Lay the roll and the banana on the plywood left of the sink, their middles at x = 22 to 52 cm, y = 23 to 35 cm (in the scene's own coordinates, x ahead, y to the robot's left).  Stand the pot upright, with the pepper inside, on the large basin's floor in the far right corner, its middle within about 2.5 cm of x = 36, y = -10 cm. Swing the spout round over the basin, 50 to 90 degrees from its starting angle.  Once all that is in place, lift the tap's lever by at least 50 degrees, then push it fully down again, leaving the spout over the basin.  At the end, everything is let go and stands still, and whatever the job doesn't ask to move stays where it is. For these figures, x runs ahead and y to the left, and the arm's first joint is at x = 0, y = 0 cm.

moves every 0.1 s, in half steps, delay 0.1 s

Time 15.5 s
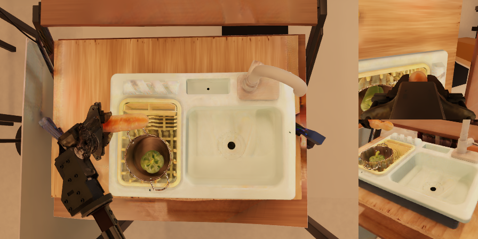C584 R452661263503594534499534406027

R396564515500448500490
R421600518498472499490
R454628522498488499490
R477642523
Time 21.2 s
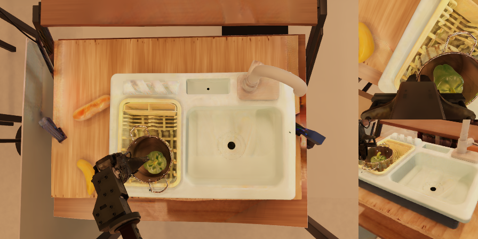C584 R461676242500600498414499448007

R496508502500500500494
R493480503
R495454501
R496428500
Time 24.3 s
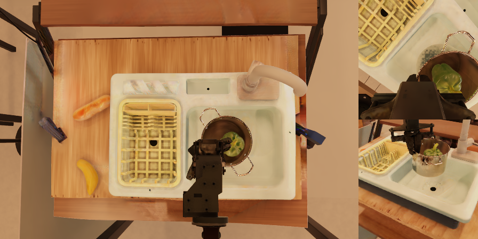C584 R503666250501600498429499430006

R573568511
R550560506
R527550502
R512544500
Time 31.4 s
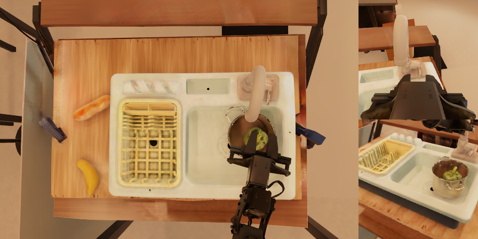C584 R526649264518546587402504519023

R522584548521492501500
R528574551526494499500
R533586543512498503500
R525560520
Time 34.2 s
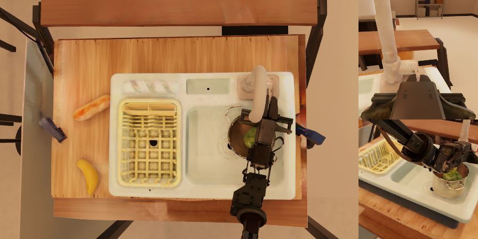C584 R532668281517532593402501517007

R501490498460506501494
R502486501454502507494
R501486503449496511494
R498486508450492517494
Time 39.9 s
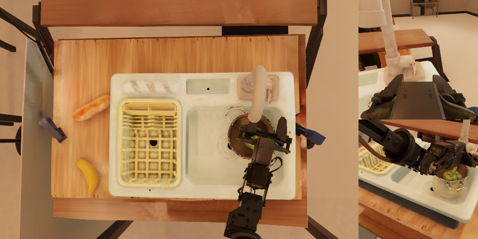C584 R531664270521537591403499523044

R488398446466506510500
R489410463480502507500
R493456480488500504500
R495482492
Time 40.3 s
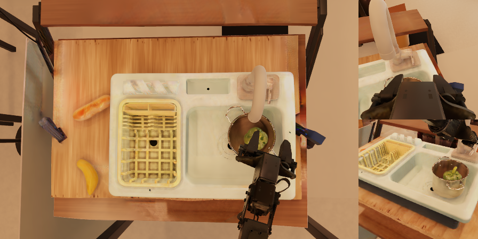C584 R530650261521559578404498527045

R495498497
R498498496
R496500495
R496500495
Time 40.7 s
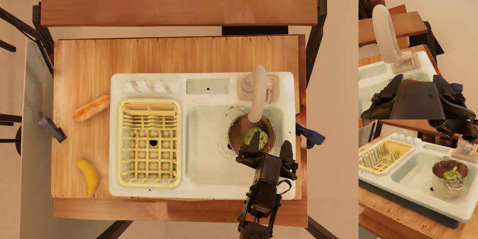C584 R529649261521559578404498527045

hold
hold
hold
hold
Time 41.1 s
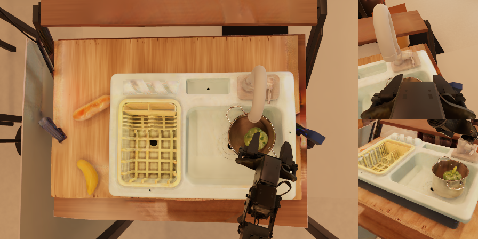C584 R529649261521560578404498527045

hold
hold
hold
hold
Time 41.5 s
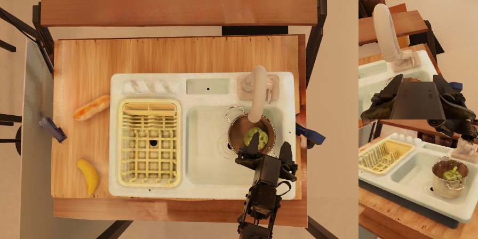C584 R529649260520560578404498527045

hold
hold
hold
hold
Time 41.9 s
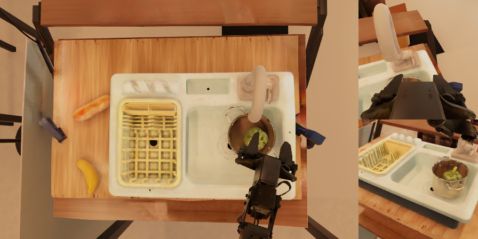C584 R529649260520560577404498527045

hold
hold
hold
hold
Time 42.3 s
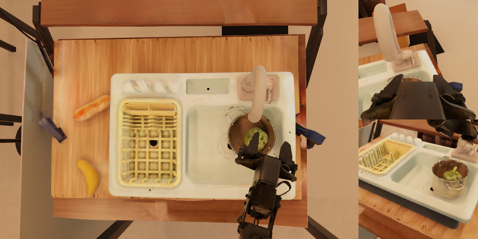C584 R529649260520560577404498527045

done
